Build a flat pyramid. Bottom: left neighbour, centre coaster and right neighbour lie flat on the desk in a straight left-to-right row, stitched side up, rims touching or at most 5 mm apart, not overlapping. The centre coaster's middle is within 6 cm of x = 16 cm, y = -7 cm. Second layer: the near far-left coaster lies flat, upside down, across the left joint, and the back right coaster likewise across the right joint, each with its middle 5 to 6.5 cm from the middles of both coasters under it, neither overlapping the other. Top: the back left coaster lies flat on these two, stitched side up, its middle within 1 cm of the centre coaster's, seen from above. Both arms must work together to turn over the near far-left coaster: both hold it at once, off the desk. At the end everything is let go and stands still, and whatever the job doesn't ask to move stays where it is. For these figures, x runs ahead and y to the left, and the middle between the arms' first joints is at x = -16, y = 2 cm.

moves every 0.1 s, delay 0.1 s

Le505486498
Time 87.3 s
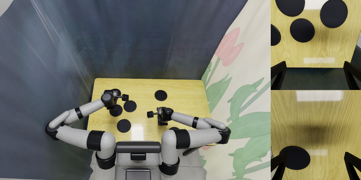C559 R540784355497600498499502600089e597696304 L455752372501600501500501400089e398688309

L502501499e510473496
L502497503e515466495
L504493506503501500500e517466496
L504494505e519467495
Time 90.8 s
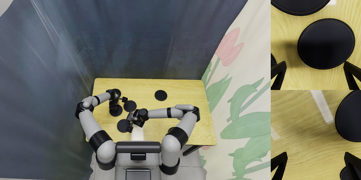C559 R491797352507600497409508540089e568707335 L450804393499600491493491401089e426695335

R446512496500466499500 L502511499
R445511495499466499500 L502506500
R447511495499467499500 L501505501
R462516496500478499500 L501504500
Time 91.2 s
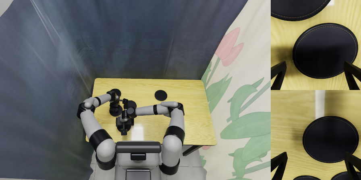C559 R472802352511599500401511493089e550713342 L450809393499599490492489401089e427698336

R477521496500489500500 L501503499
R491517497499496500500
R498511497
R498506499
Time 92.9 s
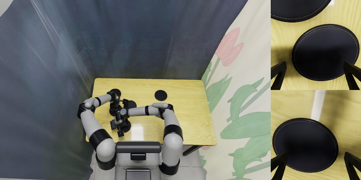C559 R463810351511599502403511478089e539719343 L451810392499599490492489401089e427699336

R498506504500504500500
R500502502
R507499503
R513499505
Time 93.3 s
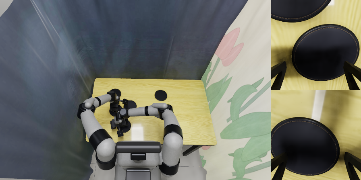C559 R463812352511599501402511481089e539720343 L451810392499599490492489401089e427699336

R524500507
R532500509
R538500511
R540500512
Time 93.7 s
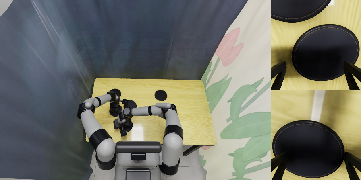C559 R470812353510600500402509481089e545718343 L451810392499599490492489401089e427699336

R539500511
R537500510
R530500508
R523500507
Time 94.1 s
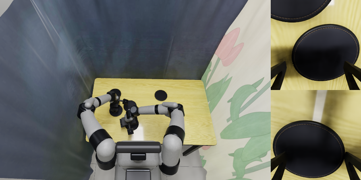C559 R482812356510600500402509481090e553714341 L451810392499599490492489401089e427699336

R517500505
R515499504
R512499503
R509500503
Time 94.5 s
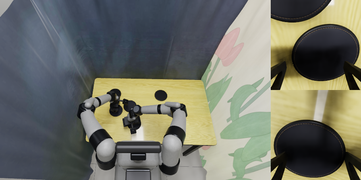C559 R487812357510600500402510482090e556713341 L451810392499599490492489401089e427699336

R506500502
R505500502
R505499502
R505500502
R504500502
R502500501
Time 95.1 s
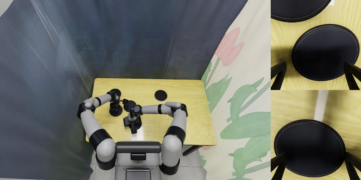C559 R488812357510599501402510482090e556712341 L451810392499599490492489401089e427699336

R502500501
R502500501
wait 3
R496499500
R491498498
R497492500499505502500
R505487504499511504500
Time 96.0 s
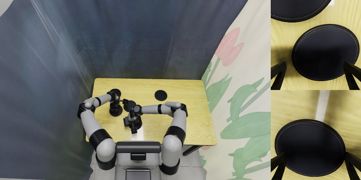C559 R488811357512599501402512482090e558712340 L451810392499599490492489401089e427699336

R527487513497522507500
R543489523497532509500
R553491528496537509500
R552491528496537509500
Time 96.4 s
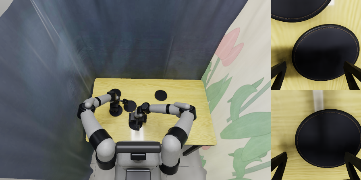C559 R501808362503600494401504515090e568708335 L451810392499599490492489401089e427699336

R539489530496535510500
R531489530496533510500
R525493532496532510500
R523495536496533509500
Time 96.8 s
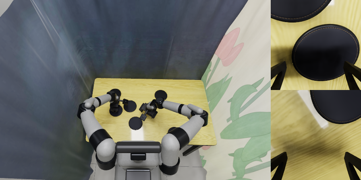C559 R517802374487599491419495558090e580705328 L451810392499599490492489401089e427699336

R524498538496534509500
R521500536497533509500
R521503535497532509500
R522504536496532509500
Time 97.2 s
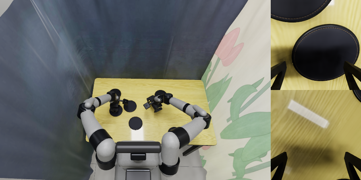C559 R527801389473596495454492589090e583707326 L451810392499599490492489401089e427699336

R522503537496533509500
R521503537496533509500
R518503536496532509500
R516503537497532509500
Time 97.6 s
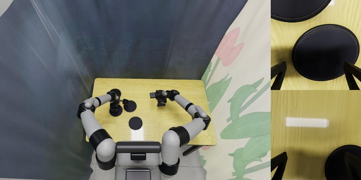C559 R538801404463593505500495600090e583712326 L451810392499599490492489401089e427699336

R516503537497532510500
R517504536496532510500
R518505535496531509500
R515505535496530508500
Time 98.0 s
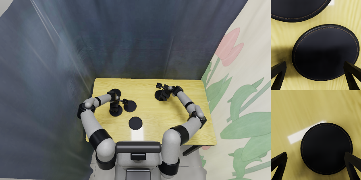C559 R549801419458589519544502590090e580717330 L451810392499599490492489401089e427699336

R506513524498520506500
R498521513499511505500
R494521503499504503500
R493515499
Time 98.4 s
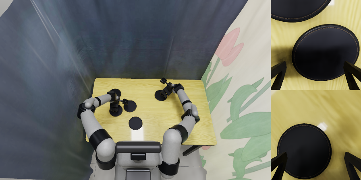C559 R554805427458586527565508575090e573722334 L451810392499599490492489401089e427699336

R494506502
R495504503
R496502503
R496502502
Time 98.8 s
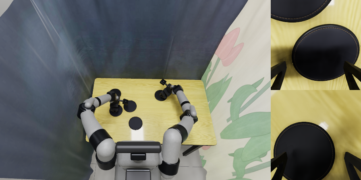C559 R553808427458586527565509575090e572724335 L451810392499599490492490401089e427699336

R496501502
R495501502
R495501501
R495501501
R497501501
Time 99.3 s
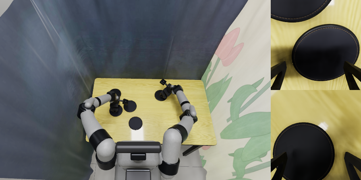C559 R553808427457586527565509575090e571724335 L451810392499599490492490401089e427699336

R498501501
R498500501
hold
hold
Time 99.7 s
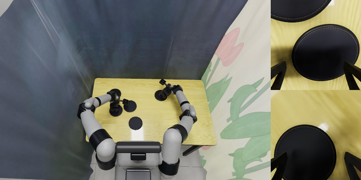C559 R552808428457586527565509575090e571724335 L451810392499599490492490401089e427699337

hold
R502506499500502500500 L500503501500499501500
R502511498 L499507503
R501510497 L500506501
R498506497 L500503499
R493501494 L500501491
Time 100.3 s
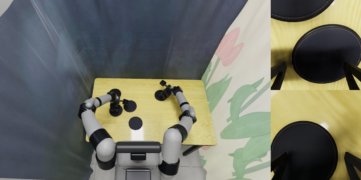C559 R553811427457586528567509574090e571726334 L450811393498599489493489401089e427700337

R489501488 L498501483
R483502478 L498500474
R486502473 L493500470
R484502470 L492500467
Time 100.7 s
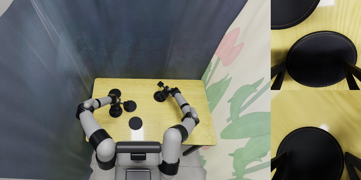C559 R546811423456585529566509574090e575726331 L452812386499600491491491401089e425698335

R484502471 L493499467
R487501477 L492499462
R491502482 L492499459
R495501487 L493500463
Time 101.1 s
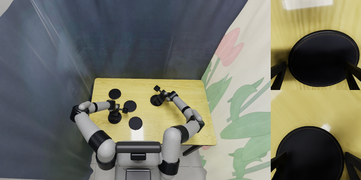C559 R539811414456585529567509574090e581726326 L450812373499600491491491401090e419695331

R496501489 L494499471
R498502493 L496499480
R501502495 L496500486
R501502496 L496500494
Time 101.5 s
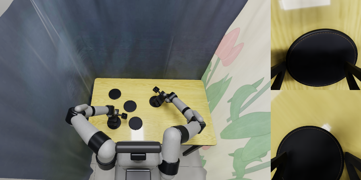C559 R537810411457585529567509574090e582726325 L449812363499600490492490401090e416692327

R501502497 L497500496
R501502497 L497499497
R501501497 L497499497
R501501497 L497500497
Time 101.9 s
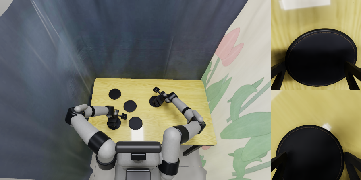C559 R537811411457585529567509574090e582726325 L449812362499600490492490401090e416692327

L498500498
L498500499
hold
hold
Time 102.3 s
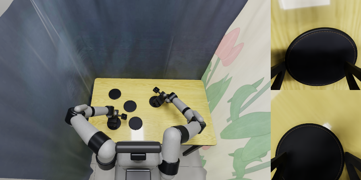C559 R538811410457586529567509574090e582726325 L449812362499599490492490401090e416692326

hold
R502499503 L498500492499499500500
R505498507 L497500485
R504492508498496497500 L497499474498499500500
R505488507497491492500 L497499466
R502486506495483487500 L497499459497500500500
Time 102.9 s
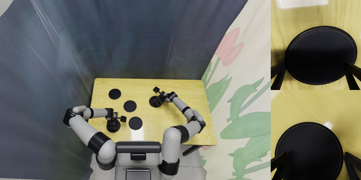C559 R539811410458588524564510576089e581724327 L447811354498599488493488401090e414691324

R496485507494477484500 L496498457496499500500
R492484508494475483500 L497498460496499500500
R490484508493474483500 L497499465497500499500
R491487507493474483500 L499500474
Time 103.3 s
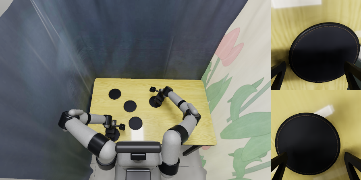C559 R540808410476597503540507591089e573717334 L446811338498599483494483402090e410688319

R491489507493475483500 L500500481e490504489
R490498505495482489500 L501500488e490505490
R492506505497489494500 L500501490
R497508502499495497500 L501500494
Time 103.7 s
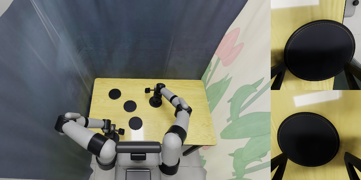C559 R538807411496599490514510599089e562714340 L445811330498598483494482402090e407688315

R499506501 L502500494
R498506500 L502501497
R499506501 Le495506496
R498503502 Le495506496
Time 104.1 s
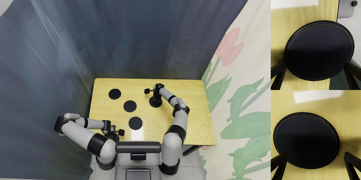C559 R538809411499599489512511599089e559715341 L445811328499598483494483402090e406688314

R498501502
R499499503
R499499503 L502500501
R499499503
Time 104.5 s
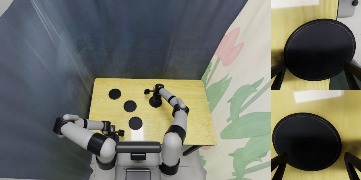C559 R538810411499599489512511599089e559715341 L444811328498599483494483402090e405689313

R499499503
R498499502
R499499501
hold
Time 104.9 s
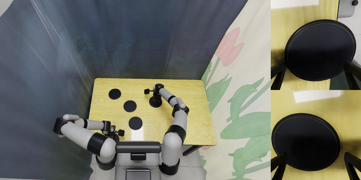C559 R538810412499599489511511599089e558715341 L445811328499599483494483402090e405690313

hold
R499503502
R499506503
R498507500
R498506497
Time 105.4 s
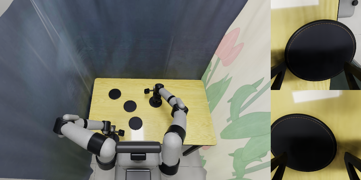C559 R538811413499599490511510599089e558716342 L445811328499598483494483402090e405690313

R498503490
R499502484
R500501476
R504500473
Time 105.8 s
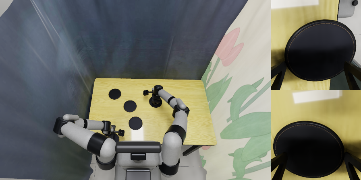C559 R535812409498600490510510599089e560716340 L445811328499598483494483402090e405690313

R504501471
R504501472
R504500466
R503500460
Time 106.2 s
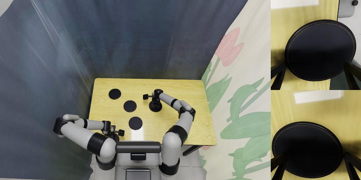C559 R535812399498600491510510599089e568714336 L445811328499598483494483402090e405690313

R503500459
R504501461
R504500469
R504500475
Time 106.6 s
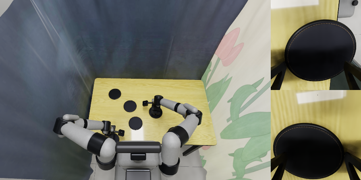C559 R533812384498600490510510599090e575712332 L445811328499598483494483402090e405690313

R503500483
R503501487
R503501493
R503501495
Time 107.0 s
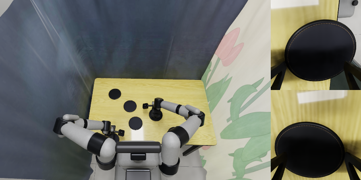C559 R533811379498600491510510599090e578711330 L445811328499598483494483402090e405690313

R503501496
R503501496
R503501496
R502500497
R501500498
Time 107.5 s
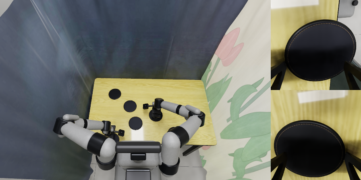C559 R534811379498599490511510599090e578711329 L445811328499598483494483402090e405690313

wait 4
R502499503
R505499507500502500500
R504500505
R503501502
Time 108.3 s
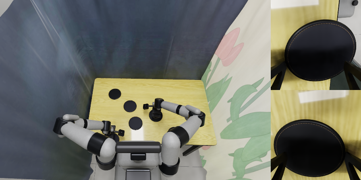C559 R535812378498599489512511599090e578710329 L445811328499598483494483402090e405690313

R499500493
R498501485
R498501473
R497502462
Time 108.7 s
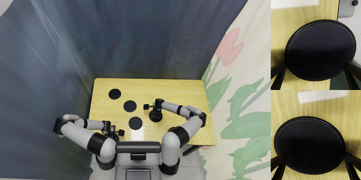C559 R535811375498600490513510599090e580710328 L445811328499598483494483402090e405690313

R498502455
R498502455
R498501455
R497501454
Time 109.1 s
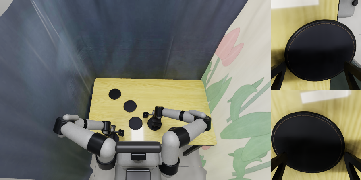C559 R533811358498599490512510599090e585710322 L445811328499598483494483402090e405690313

R497501454
R497502454
R497502457
R497502460
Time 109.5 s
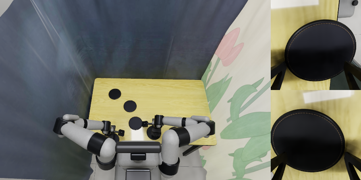C559 R531811340498599490512510599090e589711317 L445811328499598483494483402090e405690313

R498501471
R498501478
R499500488
R499501490
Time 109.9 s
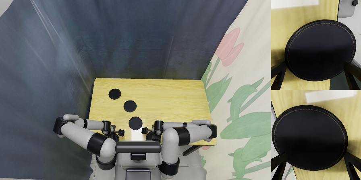C559 R530811329498599490513510599090e591714313 L445811328499598483494483402090e405690313

R499501491
R499501491e498496502
R499501494e498495503
hold
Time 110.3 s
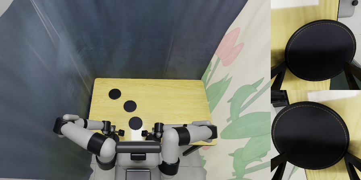C559 R530811323498599488513512598090e592714312 L445811328499598483494483402090e405690313

R499501506
R499501506
R499501506
R499500504
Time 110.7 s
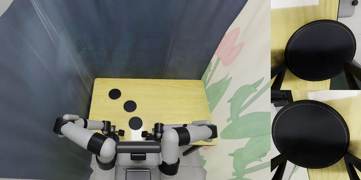C559 R530811322498599488513513598089e591713312 L445811328499598483494483402090e405690313

R499501504
R499501505
R499501504
R499501504
R499501504
R499501504
R499501504
R499501504
R499501504
R499497505
R499495506
R506487511
R513482513
R535479519501502500500
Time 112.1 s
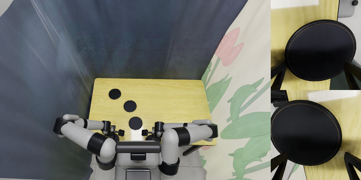C559 R531809326498599488513512598089e592709311 L445811328499598483494483402090e405690313

R551480519500503500500
R565486522501504498500e508450466
R568494525502504498500e505464470
R566499523501504498500
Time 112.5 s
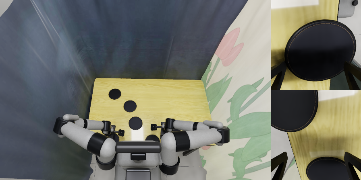C559 R549803333496599488515512598089e595693302 L445811328499598483494483402090e405690313

R562500520500504499500
R540508513500503499500
R522516506
R504515501
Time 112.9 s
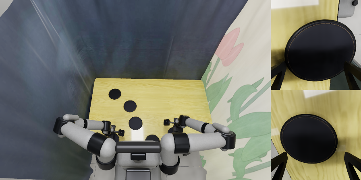C559 R571805340498599489521511597089e596687296 L445811328499598483494483402090e405690313

R496511498
R498506501
R499506501
R498505500
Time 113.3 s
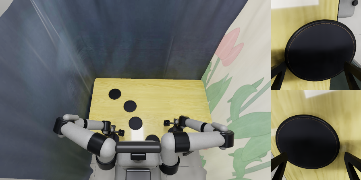C559 R571808340497599488521512597089e596690298 L445811328499598483494483402090e405690313

R498503500
hold
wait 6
R502504502501504500500
R505509503501507500500
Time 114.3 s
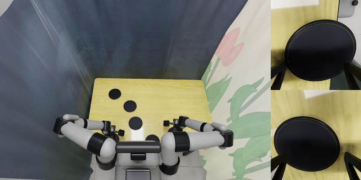C559 R570809341497599489521511597089e596691298 L445811328499598483494483402090e405690313

R504508499499505500500
R502505495
R498501488
R496501480
